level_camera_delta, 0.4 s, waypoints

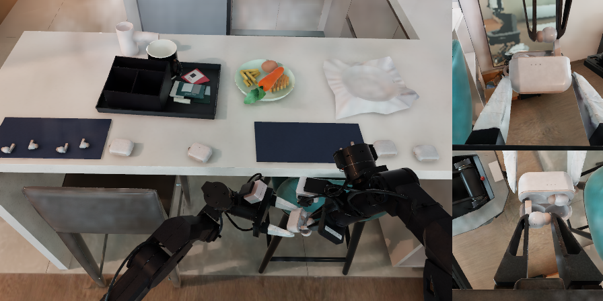R 206 686 332, -41 90 16, 35 0 94, 23. L 172 727 356, 93 -9 -35, -35 1 -94, 59. Camera 751, 2 79 61, 100 -2 0

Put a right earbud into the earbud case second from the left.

R492512498499500498477 L500499499500499500460
